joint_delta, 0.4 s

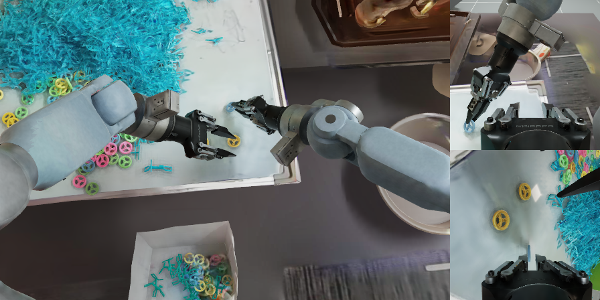R joints 10 48 -64 84 -16 -1 -19, 635 -42 25, 54 53 -65, 46 47 76, 14. L joints 124 71 -57 -79 -92 -16 43, 513 -18 111, -7 -72 -70, -100 9 0, 37. Camera 134 39 1158, 33 -4 -94, -11 -99 0

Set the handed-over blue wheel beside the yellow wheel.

R497488499514497497503501 L500500500500500500500499
